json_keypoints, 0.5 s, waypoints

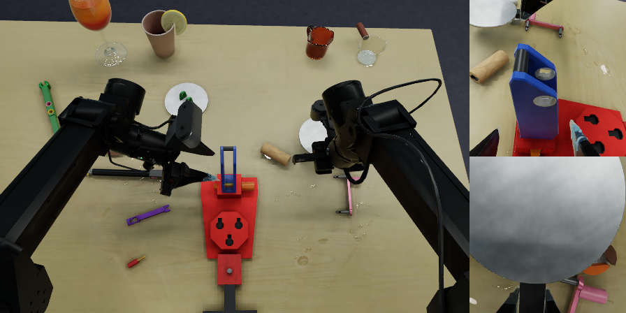R 461 -202 57, 21 0 -98, 8 -100 2, 16. L 441 34 102, -11 -87 -48, -98 0 21, 52. Camera 158 -11 746, 42 0 -91, -1 -100 0
{"right": {"points": [436.7, -201.9, 174.1, 460.1, -183.8, 56.4, 462.9, -219.5, 57.0]}, "left": {"points": [453.8, 138.3, 160.3, 405.9, 34.1, 110.0, 476.1, 33.9, 94.8]}}

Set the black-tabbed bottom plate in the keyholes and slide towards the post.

{"right": {"points": [346.6, -203.3, 194.4, 357.3, -180.8, 76.6, 370.4, -196.0, 76.6]}, "left": {"points": [453.5, 138.7, 158.6, 406.3, 34.6, 107.8, 475.1, 34.6, 92.9]}}
